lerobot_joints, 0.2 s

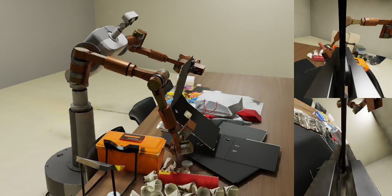R joints 33 70 -81 -55 87 -86 -33, 772 -189 177, 3 100 0, 57 -2 82, 2. L joints -19 47 -21 -93 23 -29 -106, 722 41 425, -4 -100 0, -97 4 23, 2. Base. Camera 1024 -1719 902, -28 90 -34, 95 30 0
{"right_j1.pos": 33.5, "right_j2.pos": 70.1, "right_j3.pos": -81.1, "right_j4.pos": -55.3, "right_j5.pos": 86.6, "right_j6.pos": -86.4, "right_j7.pos": -33.5, "right_grip.pos": 2, "left_j1.pos": -18.7, "left_j2.pos": 46.8, "left_j3.pos": -20.9, "left_j4.pos": -92.6, "left_j5.pos": 23.3, "left_j6.pos": -29.0, "left_j7.pos": -106.5, "left_grip.pos": 2, "forward.pos": 0.0, "left.pos": 0.0, "turn_left.pos": 0.0}

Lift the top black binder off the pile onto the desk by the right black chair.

{"right_j1.pos": 34.9, "right_j2.pos": 69.9, "right_j3.pos": -81.1, "right_j4.pos": -57.1, "right_j5.pos": 86.5, "right_j6.pos": -86.2, "right_j7.pos": -39.1, "right_grip.pos": 0, "left_j1.pos": -19.6, "left_j2.pos": 46.3, "left_j3.pos": -20.0, "left_j4.pos": -93.3, "left_j5.pos": 22.8, "left_j6.pos": -28.5, "left_j7.pos": -108.4, "left_grip.pos": 0, "forward.pos": 0.0, "left.pos": 0.0, "turn_left.pos": 0.0}
